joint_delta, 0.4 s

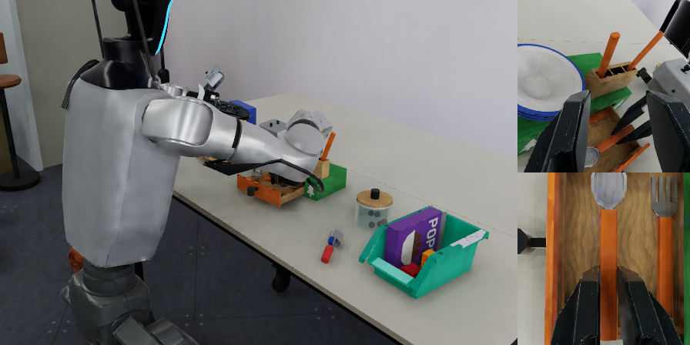R joints -72 -36 51 17 14 32 65, 316 -14 44, 0 55 -83, 100 6 4, 9. L joints -27 38 16 -26 -81 63 5, 314 87 160, 69 -69 -22, -54 -69 47, 33. Camera -430 -789 526, 61 68 -40, 75 -67 0

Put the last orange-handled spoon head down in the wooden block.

R482412489418448345501491 L500500500500500500500499
